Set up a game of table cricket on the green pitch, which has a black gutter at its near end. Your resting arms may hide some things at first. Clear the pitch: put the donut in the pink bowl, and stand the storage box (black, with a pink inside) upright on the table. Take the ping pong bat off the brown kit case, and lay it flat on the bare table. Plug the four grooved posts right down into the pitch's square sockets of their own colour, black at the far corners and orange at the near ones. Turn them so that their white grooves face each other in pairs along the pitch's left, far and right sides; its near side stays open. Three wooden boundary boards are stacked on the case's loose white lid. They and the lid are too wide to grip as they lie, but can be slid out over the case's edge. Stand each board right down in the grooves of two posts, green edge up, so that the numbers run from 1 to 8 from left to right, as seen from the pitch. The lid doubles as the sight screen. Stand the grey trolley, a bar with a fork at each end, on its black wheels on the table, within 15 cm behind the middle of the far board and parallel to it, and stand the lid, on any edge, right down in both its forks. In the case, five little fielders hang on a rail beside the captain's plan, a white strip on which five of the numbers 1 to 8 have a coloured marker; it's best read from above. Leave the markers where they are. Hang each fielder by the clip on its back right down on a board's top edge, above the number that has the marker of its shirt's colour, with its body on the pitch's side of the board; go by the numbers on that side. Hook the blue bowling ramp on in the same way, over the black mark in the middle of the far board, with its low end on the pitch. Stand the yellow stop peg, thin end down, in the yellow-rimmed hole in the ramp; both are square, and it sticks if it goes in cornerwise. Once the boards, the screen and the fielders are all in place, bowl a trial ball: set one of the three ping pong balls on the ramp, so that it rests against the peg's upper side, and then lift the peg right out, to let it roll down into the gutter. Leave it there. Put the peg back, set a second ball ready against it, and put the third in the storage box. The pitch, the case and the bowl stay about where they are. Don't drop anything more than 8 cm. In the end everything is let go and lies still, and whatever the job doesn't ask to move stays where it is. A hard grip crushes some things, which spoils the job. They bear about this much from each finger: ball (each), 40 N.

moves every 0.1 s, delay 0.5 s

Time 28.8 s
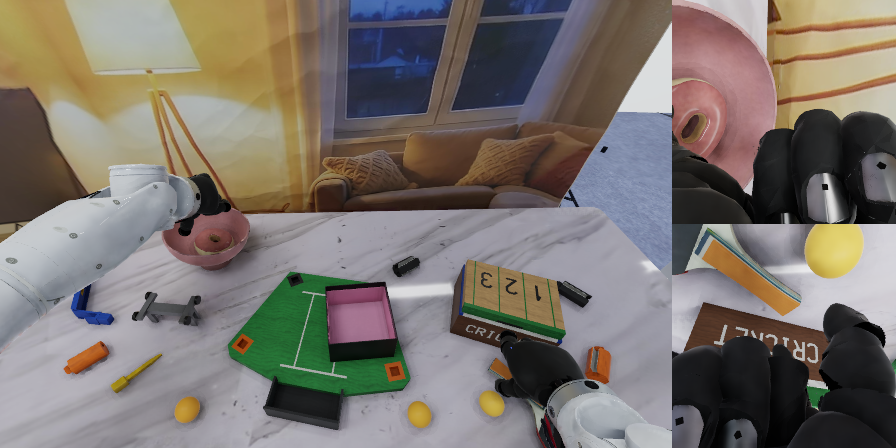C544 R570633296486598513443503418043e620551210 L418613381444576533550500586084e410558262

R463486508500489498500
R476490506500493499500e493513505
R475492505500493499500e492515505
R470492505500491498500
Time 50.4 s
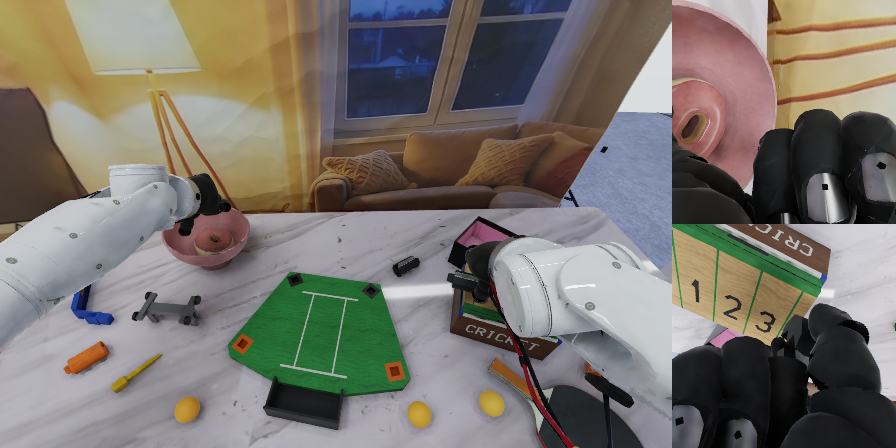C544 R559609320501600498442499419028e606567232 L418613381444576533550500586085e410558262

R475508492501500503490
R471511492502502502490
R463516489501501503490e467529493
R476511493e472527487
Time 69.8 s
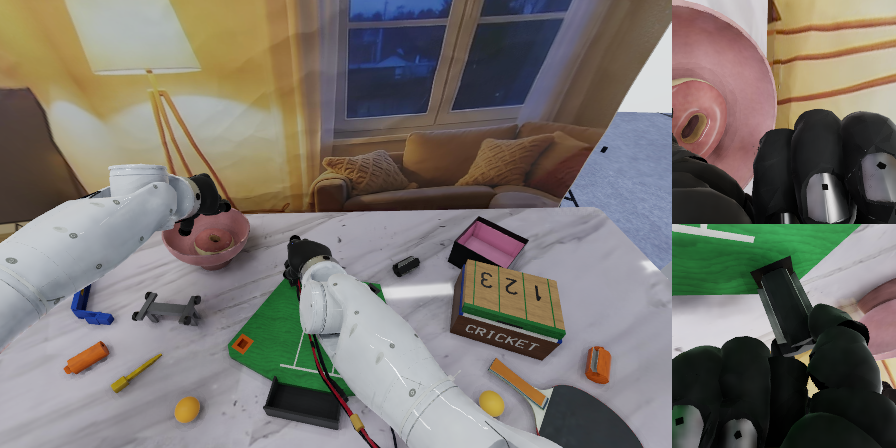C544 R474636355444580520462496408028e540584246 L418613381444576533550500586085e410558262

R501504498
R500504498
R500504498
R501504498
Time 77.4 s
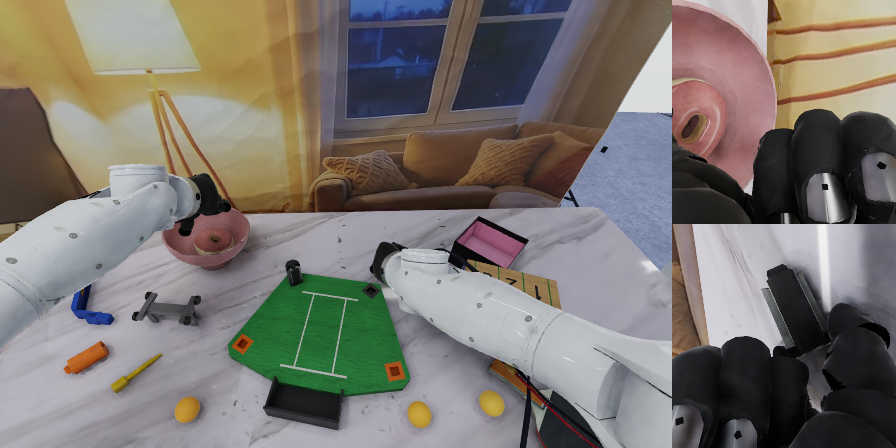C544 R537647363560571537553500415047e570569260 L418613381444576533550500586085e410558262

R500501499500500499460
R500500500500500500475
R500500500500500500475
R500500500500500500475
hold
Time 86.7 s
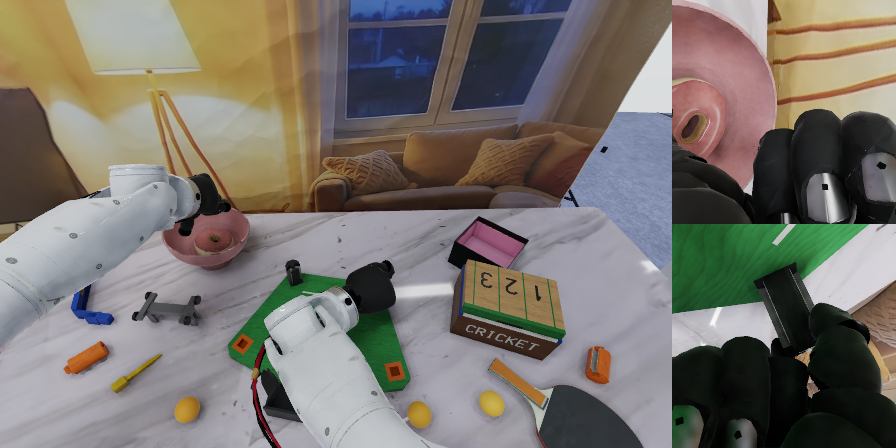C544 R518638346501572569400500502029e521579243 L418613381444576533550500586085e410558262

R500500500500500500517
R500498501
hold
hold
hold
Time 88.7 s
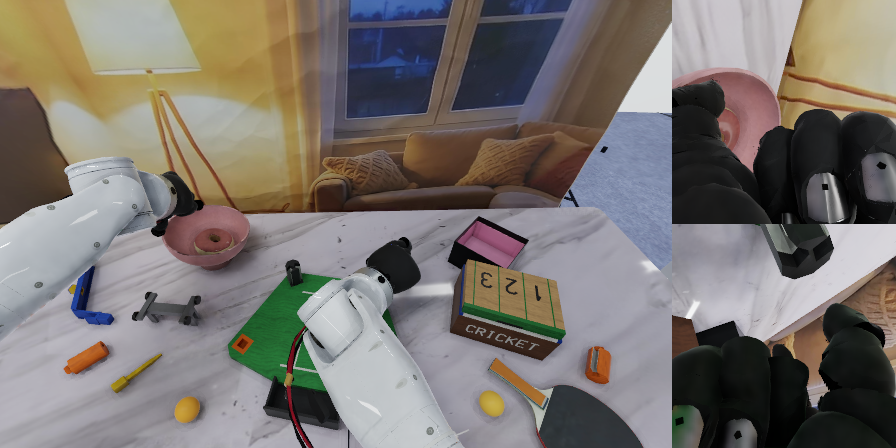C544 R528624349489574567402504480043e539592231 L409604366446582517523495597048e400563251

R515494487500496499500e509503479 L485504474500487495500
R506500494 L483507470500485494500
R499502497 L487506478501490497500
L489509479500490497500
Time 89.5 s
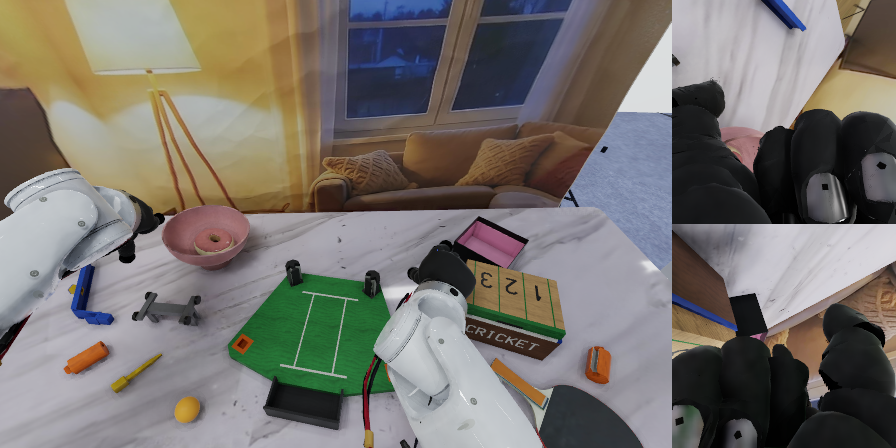C544 R544619338481576562406505465043e556598216 L398604347454589501488493599048e393567240

L486517476500489496500
Re476500492 L487519477499489496500
Re471499491 L487522477500488496500
R500504498 L486523476500489496500
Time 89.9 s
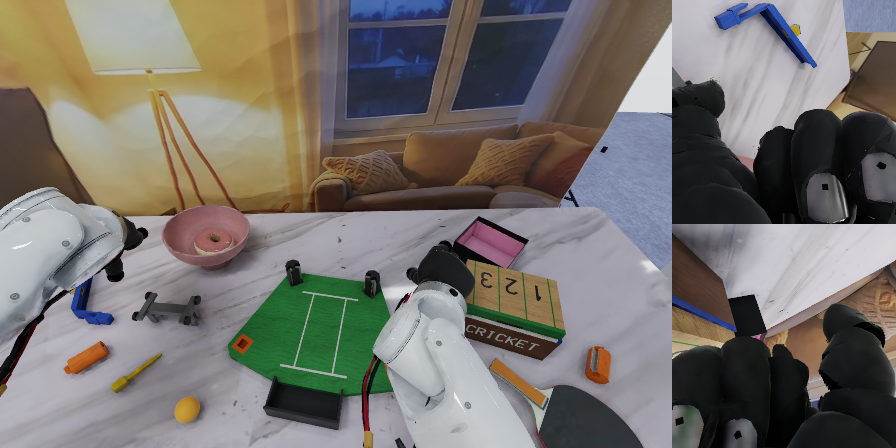C544 R544619338480576561406503465043e552598214 L393609337461592494469493595048e391569234

R502501499 L487524476500489496500
L486525477500489496500
Re478498494 L488526478500490496500
Re476497494 L491518484500493498500
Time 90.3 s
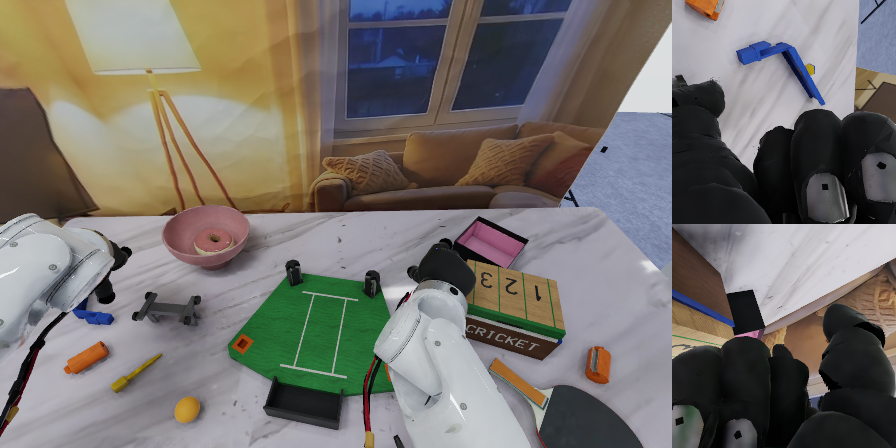C544 R544619338480576562406504465043e549598213 L387617328468594489453495588048e390570228

R499503499 L494516489499495499500
L496516493500496498500
L497516493500497498500
L497514494500497499500
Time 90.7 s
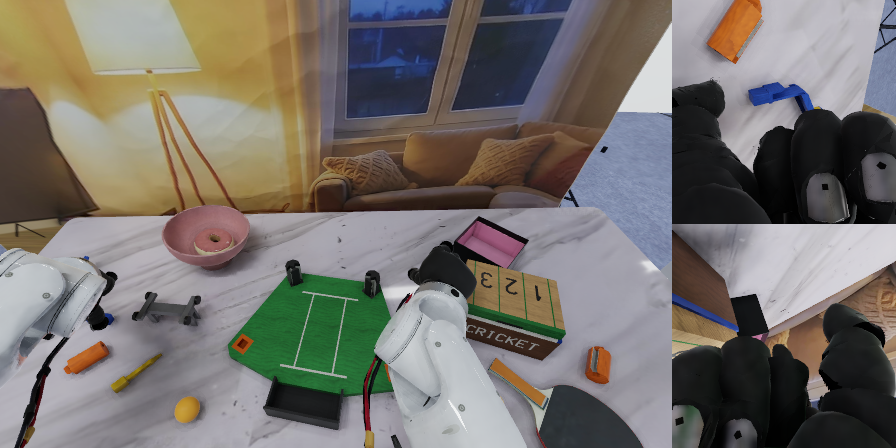C544 R544619339481576562407506465043e545598212 L382627319476596485440498580048e389572223

Re488498498 L498511495
Re489498497 L499509496500498499500
R500502499 L498508496
L498508497500498499500
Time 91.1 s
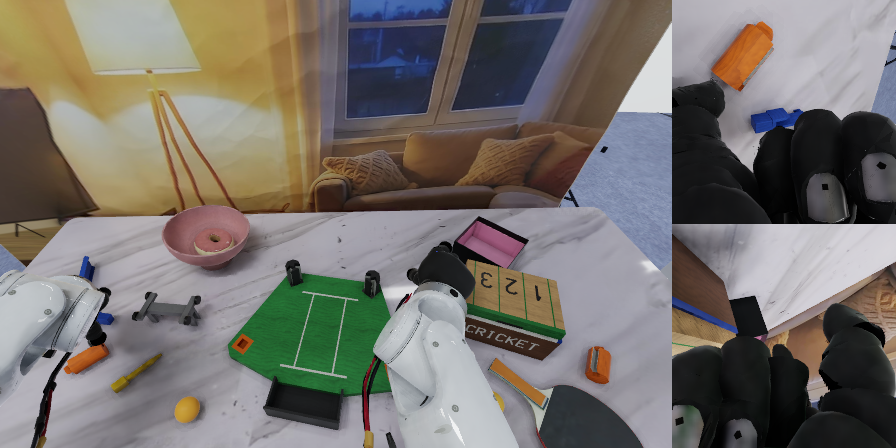C544 R544619338481576562406504466043e541597211 L380633316479596483436499576048e390573221

L499508496
L499507497
L499505498
L500502499
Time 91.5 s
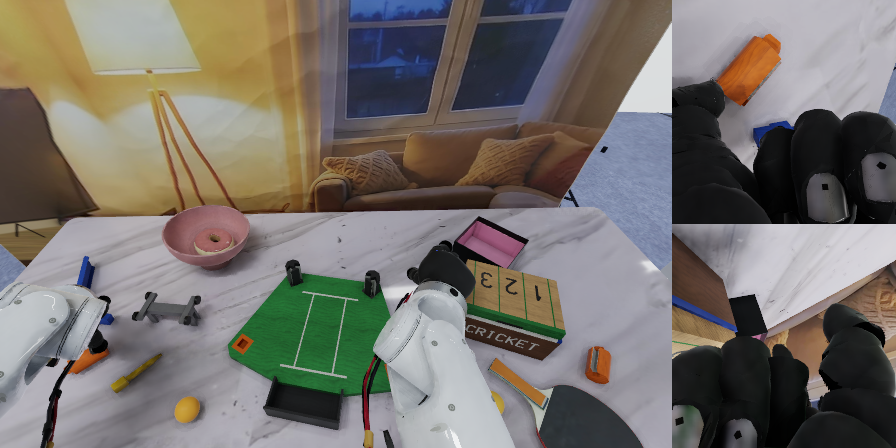C544 R544619338481576562406504465043e539597210 L380636315480597483434499575048e390574220

hold
hold
L499497498496499504500
L498494497492500508500
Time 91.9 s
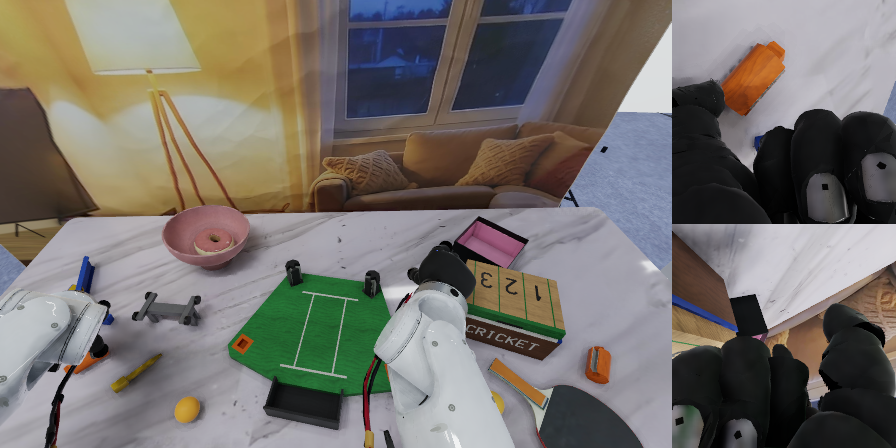C544 R544619338481576562406504465043e539597210 L379638314480597483433500574048e391575219

L500491500491502509500
L500491500492502509500
L500497501495501506500
L501504501496501504500
L500507500497501503500
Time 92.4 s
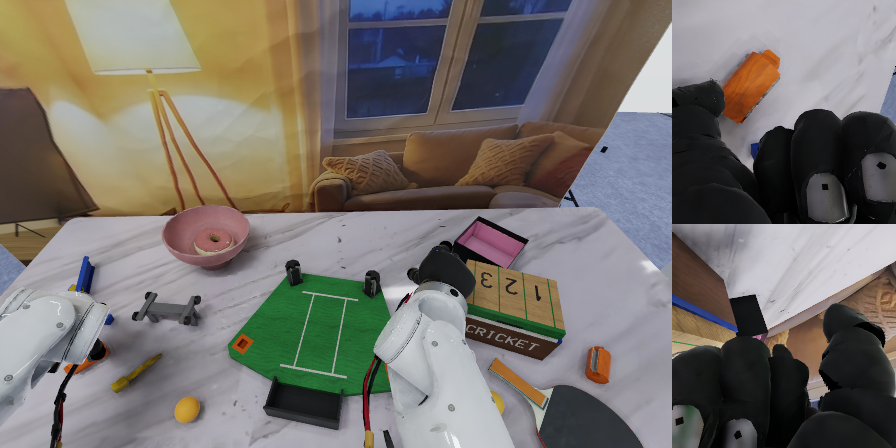C544 R544619338481576562406504465043e538597210 L378637312475594477432500573048e391575221

L501508500497501503500
L500506500498501502500
L501503501
hold
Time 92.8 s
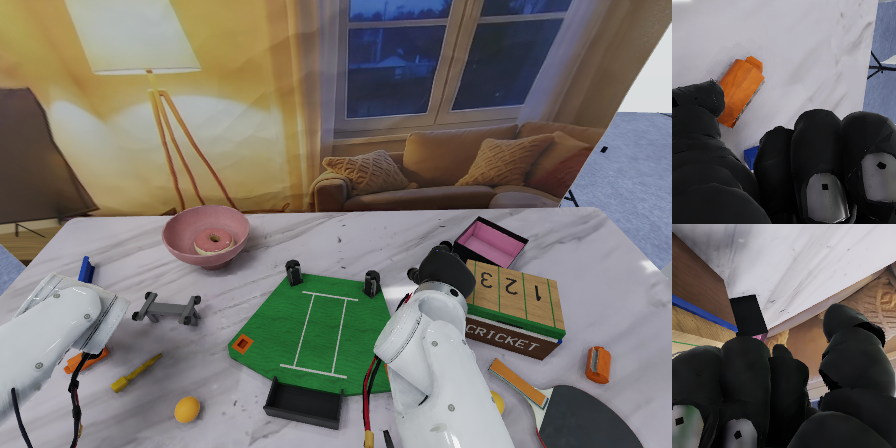C544 R544619338481576562406504465043e538597210 L377636312465589469433500574048e393575225

hold
hold
L501507501
L501512501499501501500
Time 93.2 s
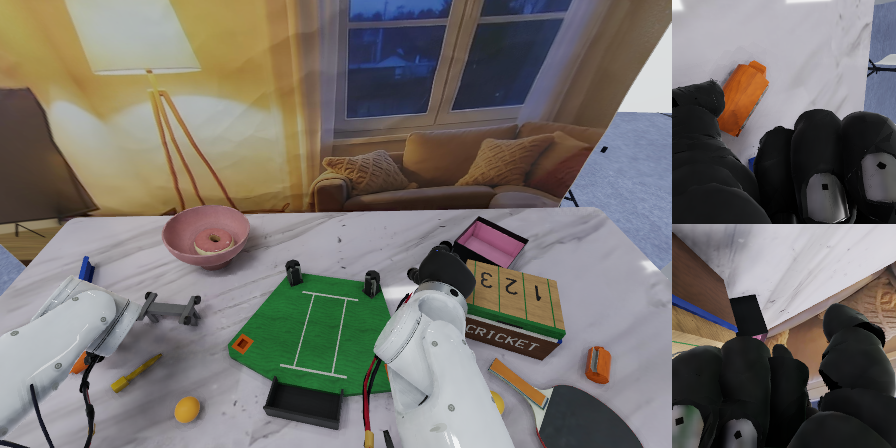C544 R544619338481576562406504465043e538597210 L377639312463587467434500575048e394576227

L501513499
L501507500
L500506500
L500506501501501500500
L500507501
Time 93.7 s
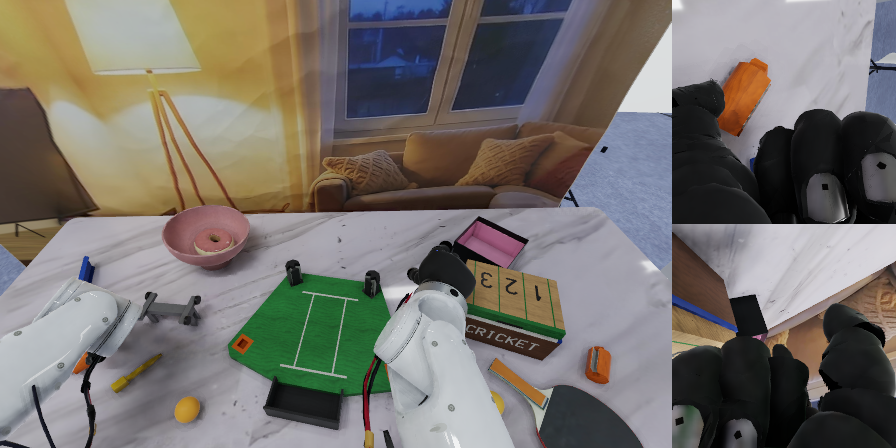C544 R544619338481576562406504465043e538597210 L377641312462586467434500576048e395576227

L500508499
L500509498
L500508499
L500505498
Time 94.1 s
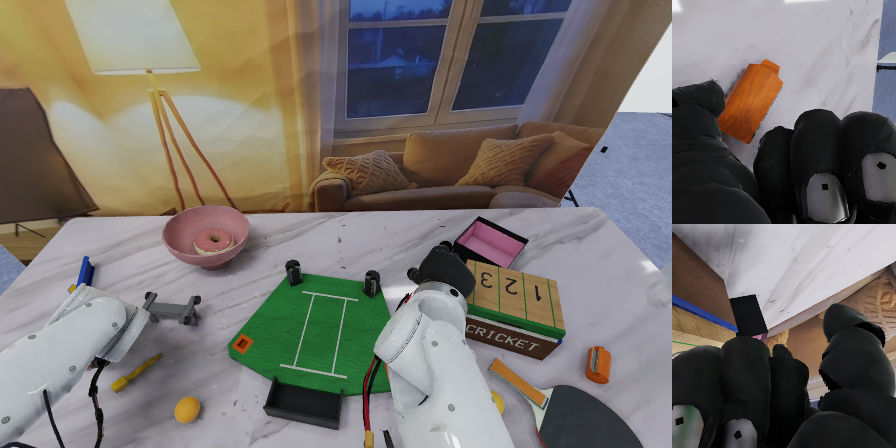C544 R544619338481576562406504465043e538597210 L378644312462587468435500576048e396577227

L500501499
hold
hold
L500500499499501500460
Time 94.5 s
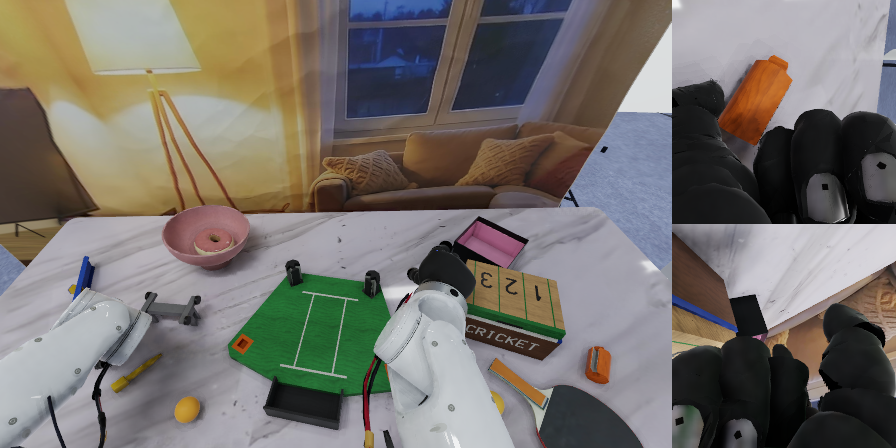C544 R544619338481576562406504465043e538597210 L378647312462587468435500576048e397578228

L500500499499501500460
L499501499500500500474
L499500499500500500474
L500500500500500500474
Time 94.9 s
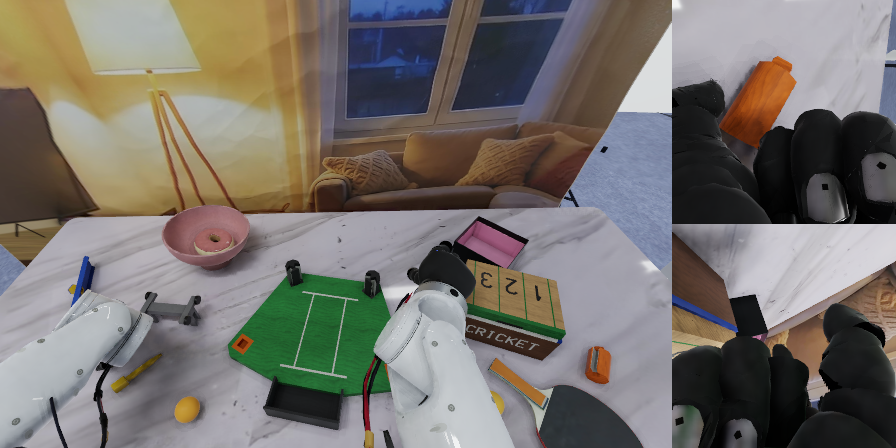C544 R544619338481576562406504465043e538597210 L378647312462587468435500576048e397578228

hold
hold
hold
hold
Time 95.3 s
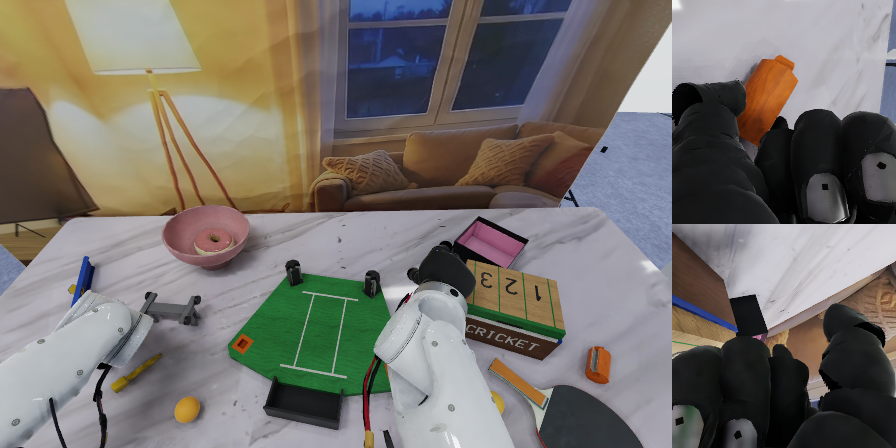C544 R544619338481576562406504465043e540597210 L378647312462586468436500577029e396578227

R513494496499495500500 L506486500500501498490
R526488492498489499500 L511472500500502497490
R535484492499490497500 L510468501501503497490
R533485492499490497500 L519477500501505493490
R531485492499489498500 L529485499501506490490
R534485491499490497500 L532487498501506490490
R522490495500495498500 L532487498501507490490
R510495498 L532487498501507490490
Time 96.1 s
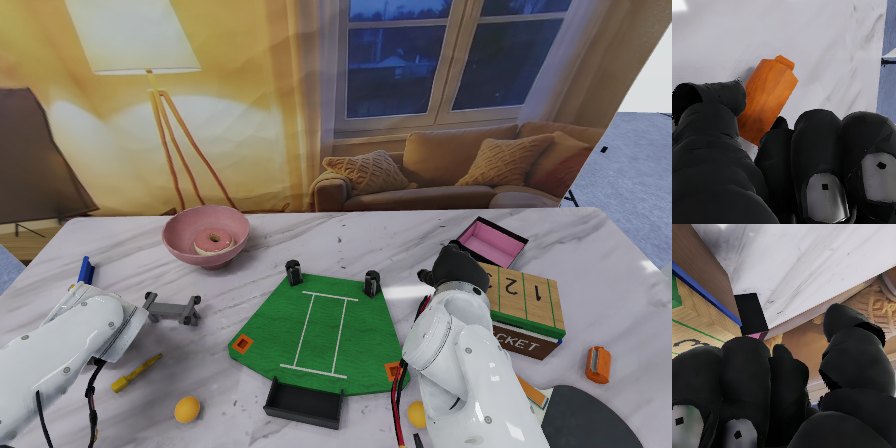C544 R551616336474578556411504454043e548598207 L381639312464588468438503578029e394576226

L532488498501506490490
L532489499501507490490
L532489499501507489490
L531489499501506489490
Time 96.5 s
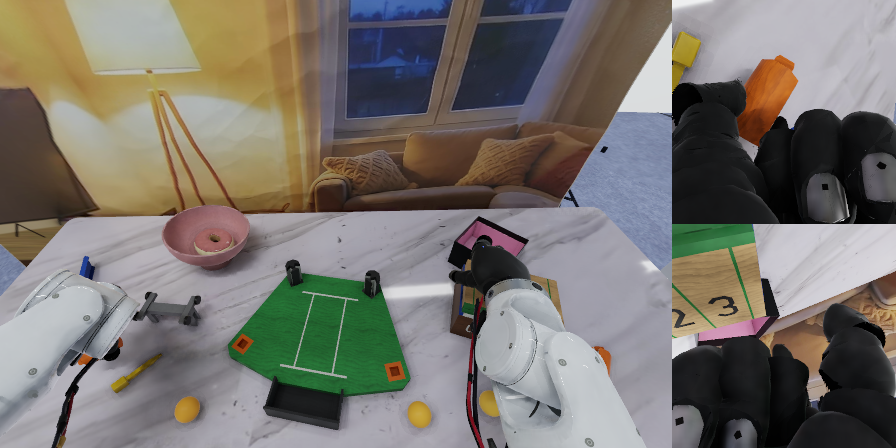C544 R562612333469580551418505443043e559598204 L395634311475593472446511584029e392575223

L531490499501506490490
L534491499501507489490
L534492499501507489490e500500500
L533492499501507490490e500500500
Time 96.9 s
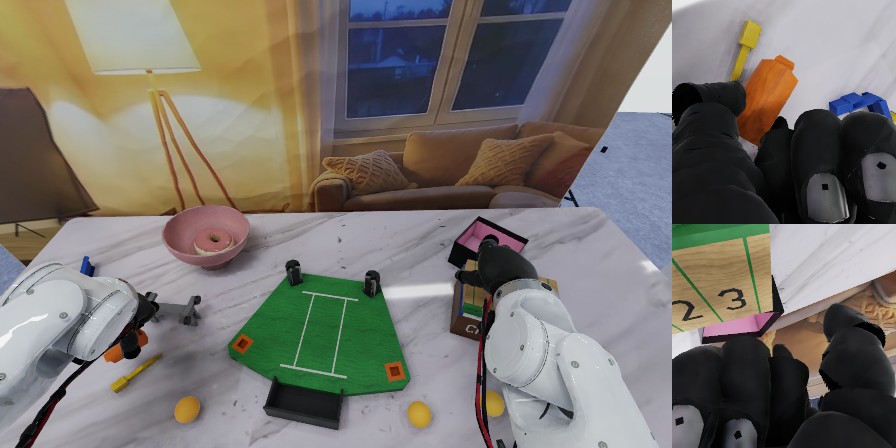C544 R562612333468580551418505443043e560598203 L409629310488596474457519588029e391574222

L533493499501507490490
L533493500501506489490
L534493500501506489490
L535494499501507489490
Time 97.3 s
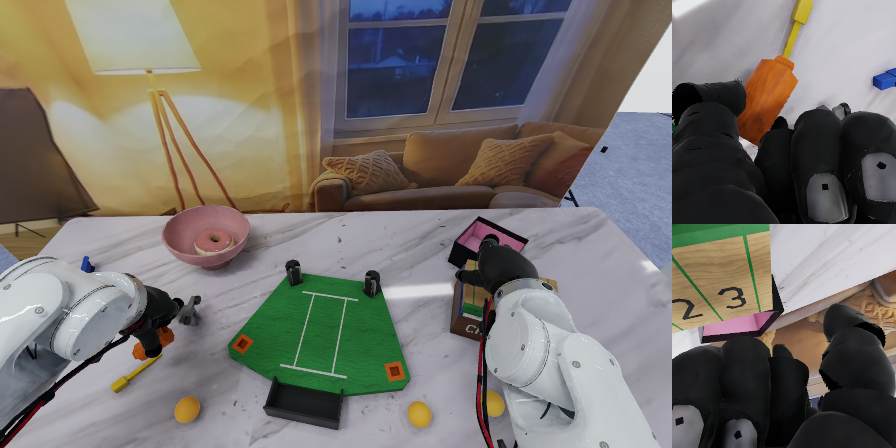C544 R562611333469580551418505443043e561598203 L423626309501597475469524592029e391575221

L534495498501507489490
L533496498501506489490
L534497499501506489490
L533497499501506489490
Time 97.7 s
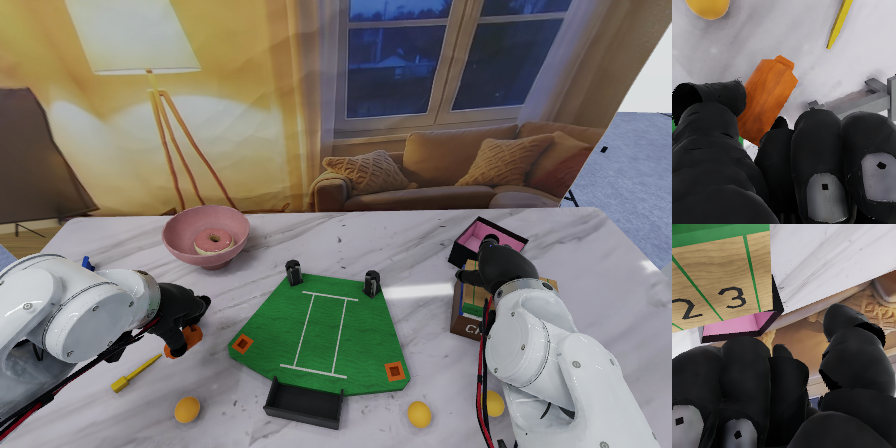C544 R562611333469580551418505443043e561598203 L436623309513596475482527595029e393576221

L533498498500507489490
L535499498500507489490
L534500499501506489490
L534500499501506489490
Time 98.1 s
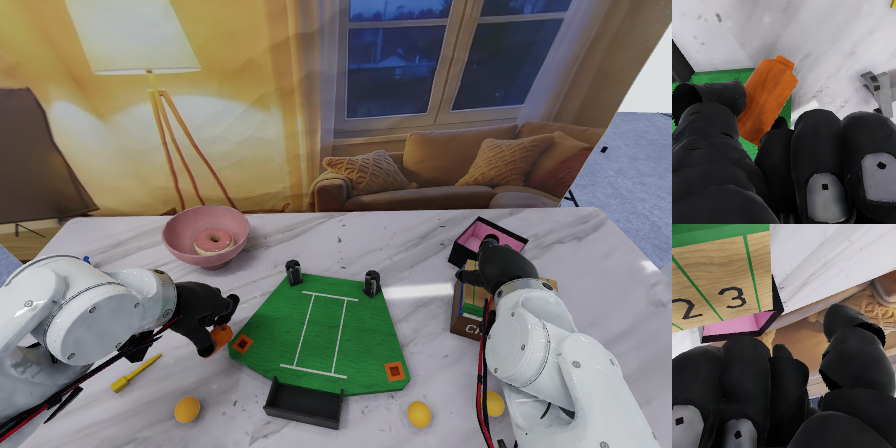C544 R562611333469580551418505443043e561598203 L450622308526593474496528596029e396579221

L535501498500507489490
L534501498500507489490
L534500499501506489490
L535501499500507489490
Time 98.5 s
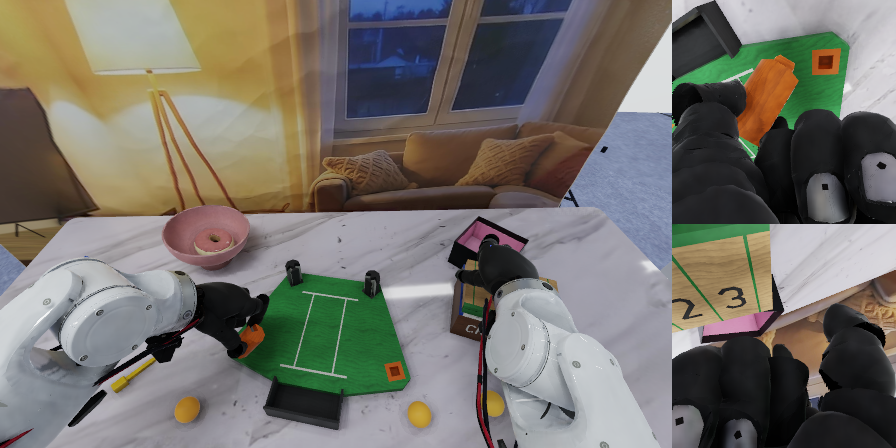C544 R562611333469580551418505443043e561598203 L464621307538588472510527596029e400582222

L534502498500507489490
L534502500501506489490
L536504498500507489490
L535504498500507489490
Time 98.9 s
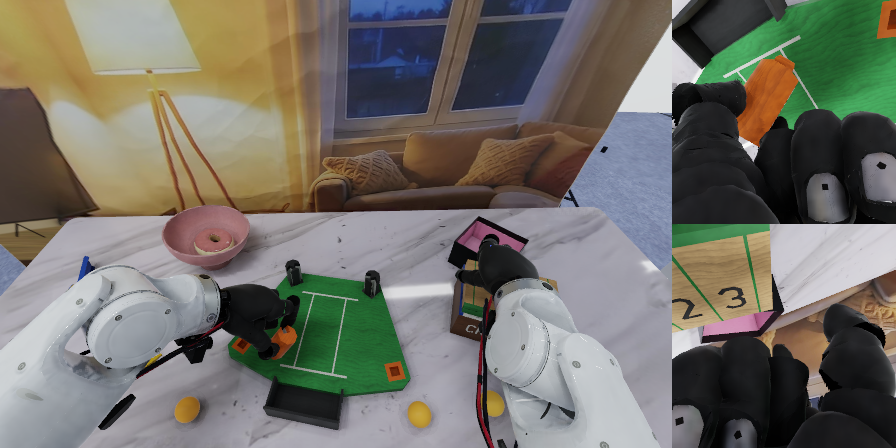C544 R562611333469580551418505443043e561598203 L478621306548581468523523595029e405586223

L534504499500506489490
L535504499500506489490
L534504499500506490490
L534505499501507489490
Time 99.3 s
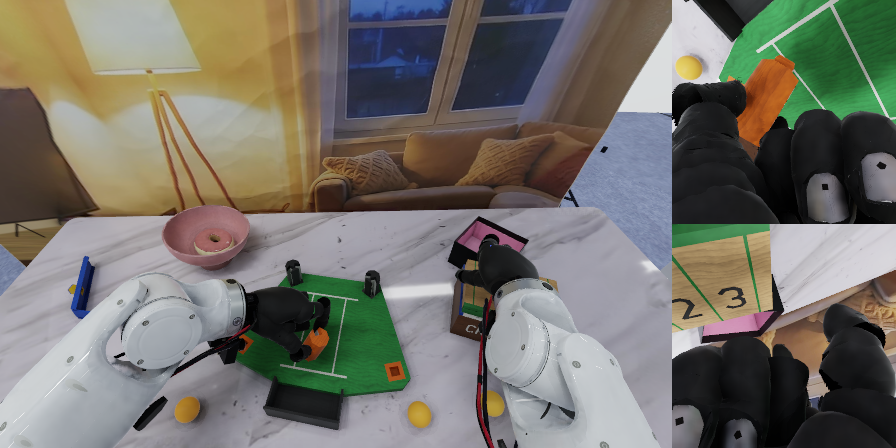C544 R562611333469580551418505443043e561598203 L492623305557573463536518591029e412589225

L534506499501507489490
L531507499500505491490
L521504500500503494490
L514507500500503496490e508498509
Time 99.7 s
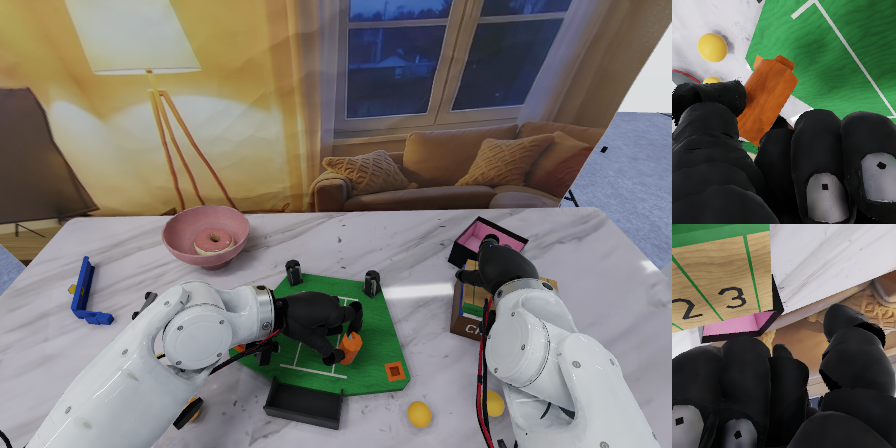C544 R562611333469580551418505443043e561598203 L506625305564564457547512588029e419591228

L511510501500502497490e507498509
L510511500500502498490
L509508499500502497490
L508506500
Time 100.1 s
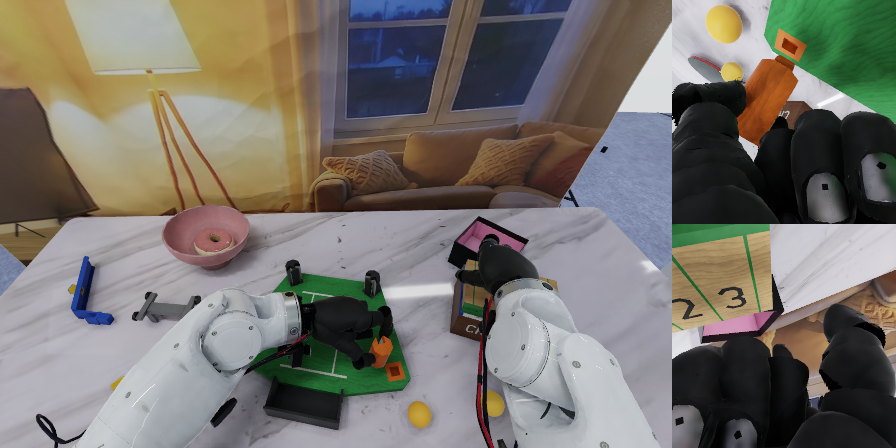C544 R562611333469580551418505443043e561598203 L517627304569555453554504584029e427592232

L506505501500501498490
L506504500
L506504500500501499490
L507504500500502498490e501496508
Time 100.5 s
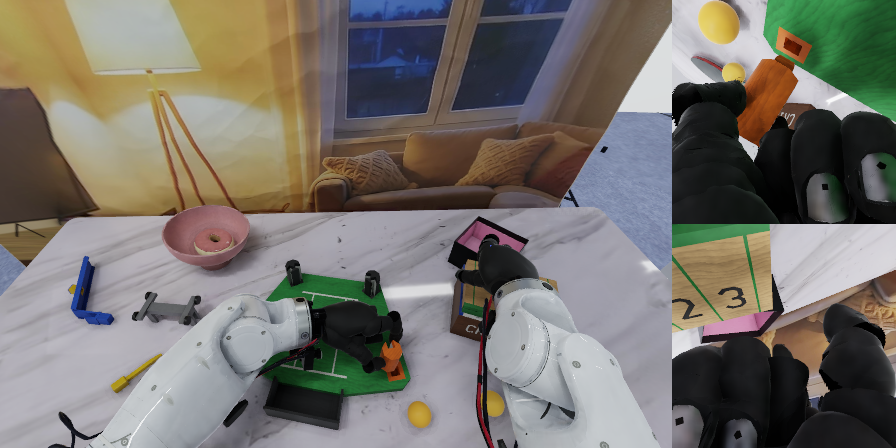C544 R562611333469580551418505443043e561598203 L521631304570552451557502582029e430591234

L505502501e498496508
L501502501
hold
hold
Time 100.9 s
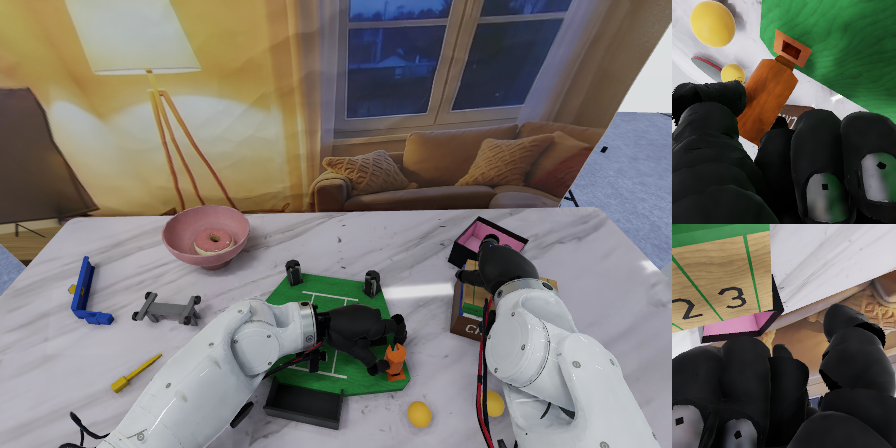C544 R562611333469580551418505443043e561598203 L523634303570551450558501582029e432591236

hold
hold
hold
hold
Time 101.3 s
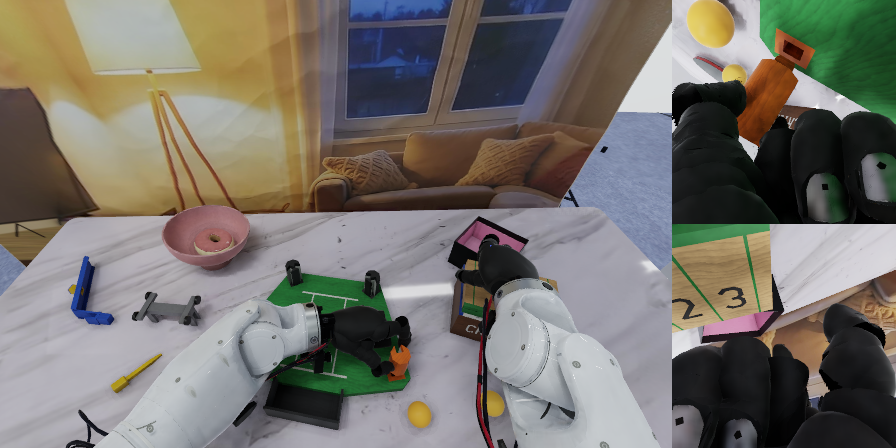C544 R562611333469580551418505443043e561598203 L525635304570550449559500581029e432590238

hold
L499503499
L498505498500500501490
L498506498
L499507499
L500508499
L501507499e497498504
L501508499e497497505
L499509499
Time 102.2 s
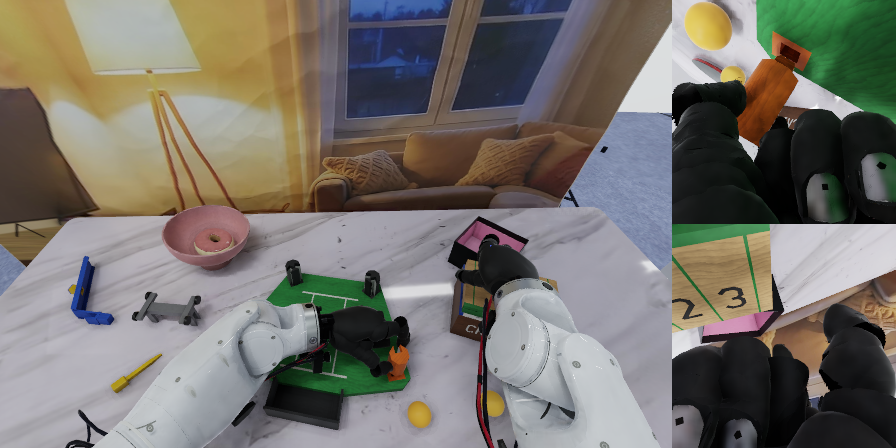C544 R562611333469580551418505443043e561598203 L524635304570551449559500581029e432590238

L499508500
L500506500
L500503500
L500502500
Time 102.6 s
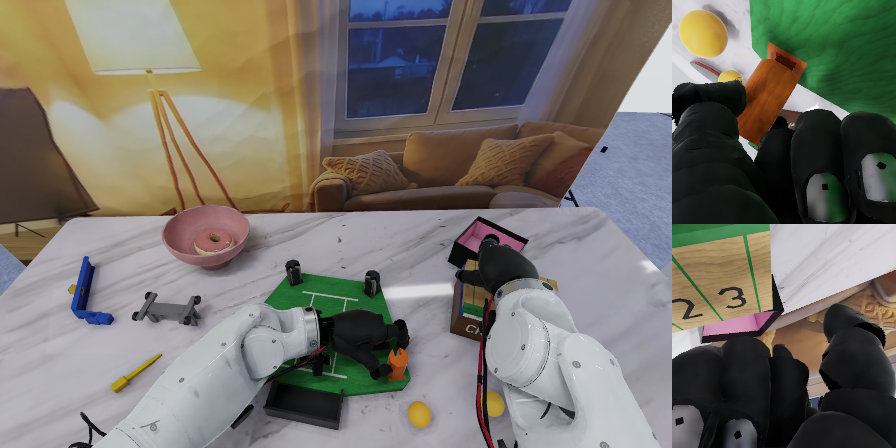C544 R562611333469580551418505443043e561598203 L524638303570550449559500581029e432589239

L499503500
L499503500
L500502500
L500500500
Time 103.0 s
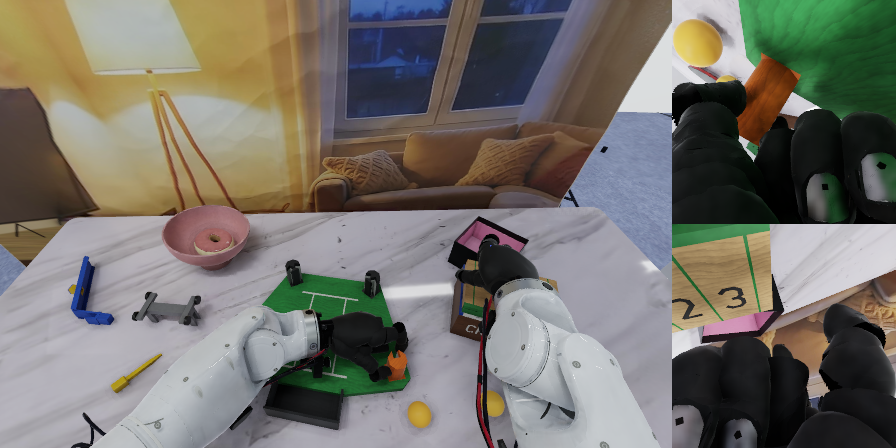C544 R562611333469580551418505443043e561598203 L524640303570550449559500581029e432589240

hold
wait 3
L500500500500500499520
L500500500500500499520
L500500500500500500516
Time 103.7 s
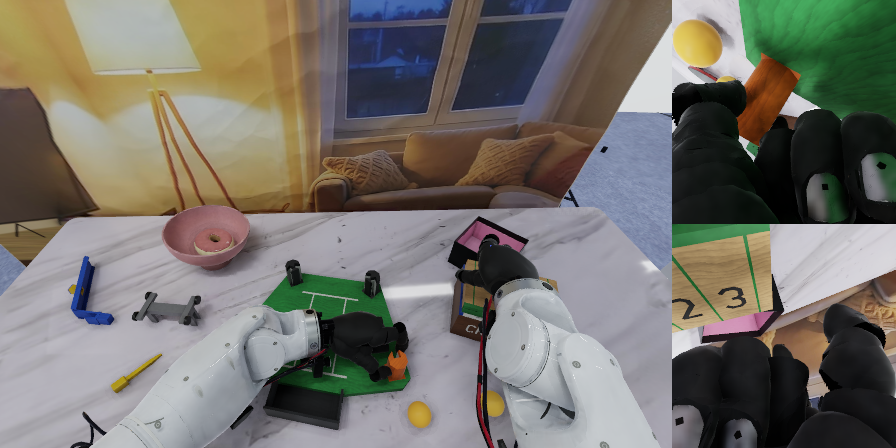C544 R562611333469580551418505443043e561598203 L524640303570550449559500581029e432589240

hold
hold
hold
hold
hold
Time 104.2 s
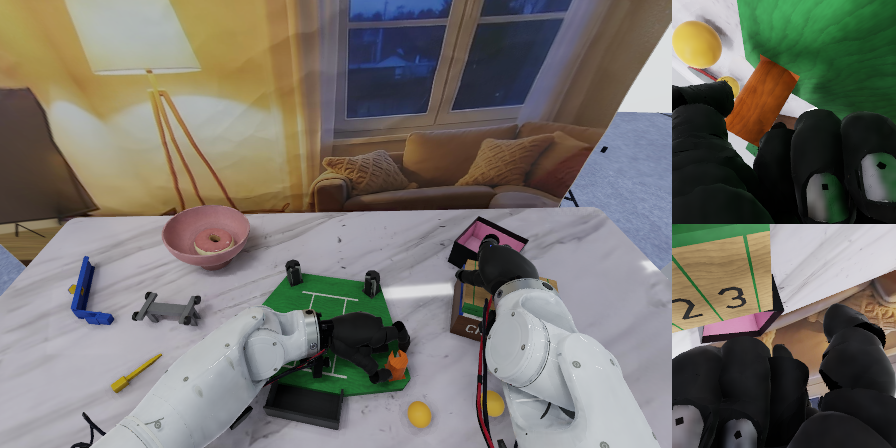C544 R562611333469580551418505443043e561598203 L524640303570550449559500581042e432589240

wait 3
R504486498499496497505 L493495505
R509472495499493493505 L485490510
R514462496501492491500 L480487515
R509475498501495494500 L487490512
R512472496501493492500 L495478506
R515465492500488489500 L499463501e479494501
R523466491501487487500 L499473501e483494502
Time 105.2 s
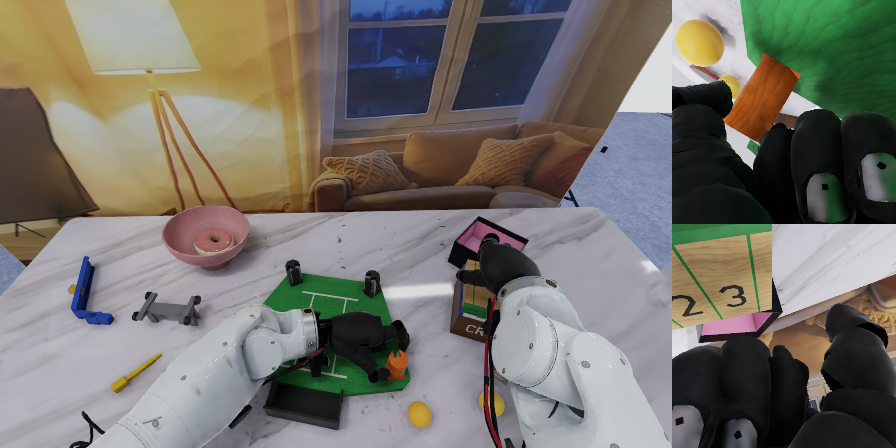C544 R563607331469582548422507438047e565597203 L521638305570550448559501581042e431589240

R523478491501487486500 L499494499
R523491490500488486500
R522495490500488486500
R522499490499487486500
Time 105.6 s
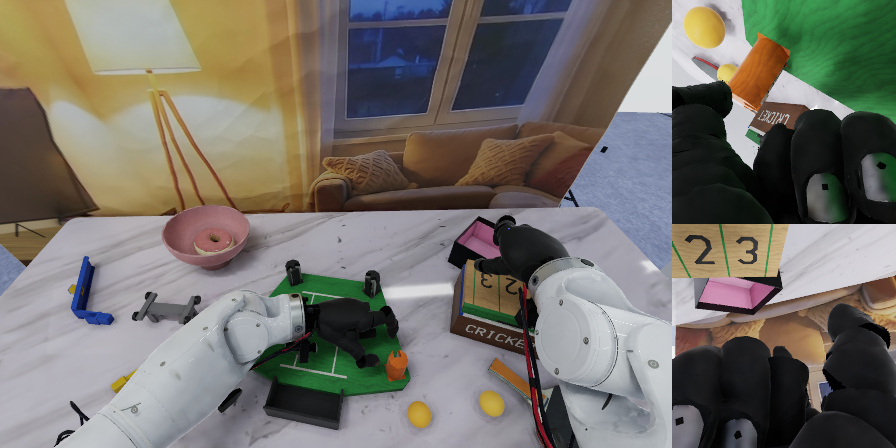C544 R568595329473586544432516428047e575594203 L518628308571549449558501582042e427587241

R522501490499487486500
R524504491499488487500
R523507490499488487500
R524508490499487486500
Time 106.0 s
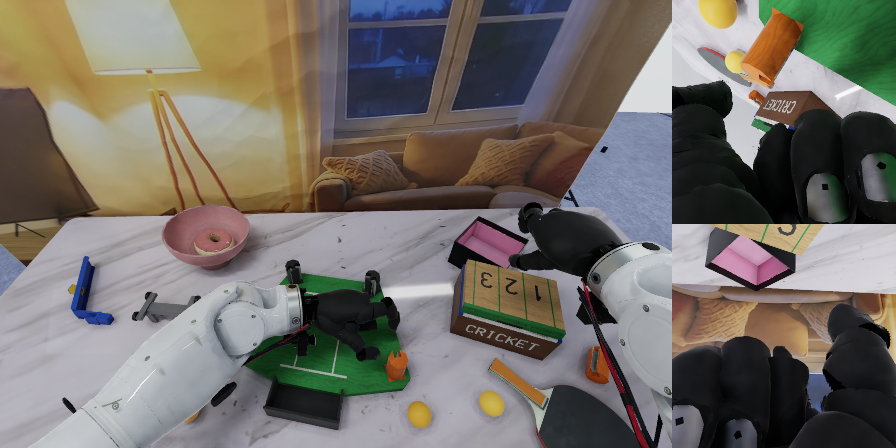C544 R575589325482590540453528416047e588588200 L518627308570550449559500581042e424586242

R523509490499487487500
R524509490499488487500 Le495497503
R523509490499488486500 Le495496504
R522509490499487486500
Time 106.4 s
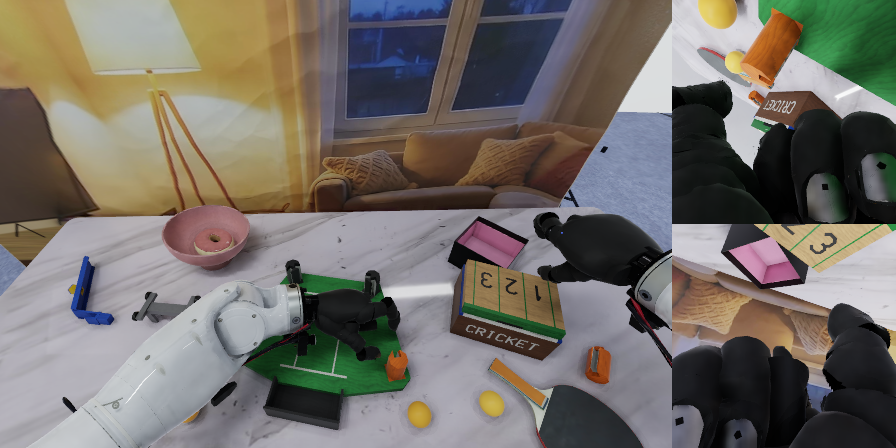C544 R583589321492593537477534409047e598581195 L518627308570550449559500581042e424586242

R522509490499487487500
R523509490499488487500
R522508490499488487500
R522510490498487487500
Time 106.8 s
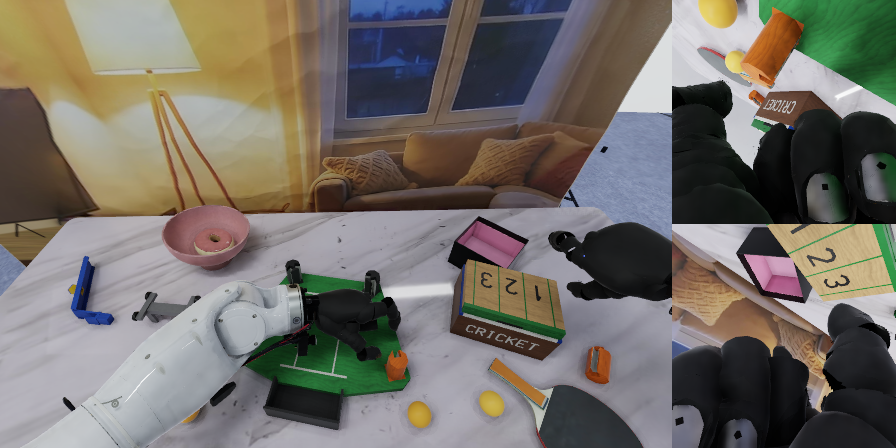C544 R591592317504593536503536407047e605574192 L518627308570550449559500581042e423586242

R522512490498487487500e518470498
R522515490499488487500e518467499
R522519489498487487500
R521522488498487487500
